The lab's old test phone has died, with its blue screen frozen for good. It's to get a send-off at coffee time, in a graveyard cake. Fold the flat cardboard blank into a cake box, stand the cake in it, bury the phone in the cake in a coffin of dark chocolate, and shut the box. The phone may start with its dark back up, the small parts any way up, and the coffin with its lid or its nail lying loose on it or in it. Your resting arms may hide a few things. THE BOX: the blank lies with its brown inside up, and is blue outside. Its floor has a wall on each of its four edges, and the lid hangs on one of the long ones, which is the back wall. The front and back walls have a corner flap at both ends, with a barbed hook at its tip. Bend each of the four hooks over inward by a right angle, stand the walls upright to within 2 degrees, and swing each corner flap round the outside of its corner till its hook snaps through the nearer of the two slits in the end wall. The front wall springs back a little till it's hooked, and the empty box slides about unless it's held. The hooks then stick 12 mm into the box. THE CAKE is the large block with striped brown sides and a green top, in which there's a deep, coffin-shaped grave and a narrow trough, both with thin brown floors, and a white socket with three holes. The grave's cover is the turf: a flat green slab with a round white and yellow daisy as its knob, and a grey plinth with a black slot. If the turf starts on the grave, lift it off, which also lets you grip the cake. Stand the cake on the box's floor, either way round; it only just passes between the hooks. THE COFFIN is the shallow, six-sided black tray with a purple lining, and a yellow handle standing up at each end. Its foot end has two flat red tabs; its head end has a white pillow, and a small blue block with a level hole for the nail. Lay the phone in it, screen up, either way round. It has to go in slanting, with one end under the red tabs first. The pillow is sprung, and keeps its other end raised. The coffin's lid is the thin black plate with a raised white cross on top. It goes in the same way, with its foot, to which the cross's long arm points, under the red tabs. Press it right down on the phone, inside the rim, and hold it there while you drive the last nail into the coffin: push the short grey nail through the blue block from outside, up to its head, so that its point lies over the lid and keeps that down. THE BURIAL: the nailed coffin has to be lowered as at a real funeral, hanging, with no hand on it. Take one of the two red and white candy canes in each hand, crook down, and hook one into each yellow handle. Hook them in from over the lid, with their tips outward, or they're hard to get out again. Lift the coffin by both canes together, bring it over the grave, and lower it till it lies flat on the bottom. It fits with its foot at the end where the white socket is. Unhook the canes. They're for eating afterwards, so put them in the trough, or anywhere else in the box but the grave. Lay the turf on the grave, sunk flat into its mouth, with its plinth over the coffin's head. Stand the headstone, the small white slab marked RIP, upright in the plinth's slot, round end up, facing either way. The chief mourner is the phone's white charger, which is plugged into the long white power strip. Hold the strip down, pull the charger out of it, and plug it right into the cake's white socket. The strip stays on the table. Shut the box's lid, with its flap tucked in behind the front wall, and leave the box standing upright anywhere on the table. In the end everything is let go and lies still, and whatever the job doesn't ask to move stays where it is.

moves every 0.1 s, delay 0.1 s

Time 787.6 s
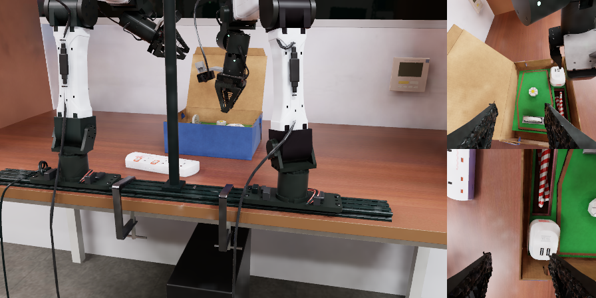C518 R502557508485599503522501598053 L474522539586552502484532407045

R477500474499508498500 L501477515510495506500
R470501470499508498500 L503472519513495506500
R478498478501508499500 L502481516509495505500
R477499483502509499500 L502488517508495506500
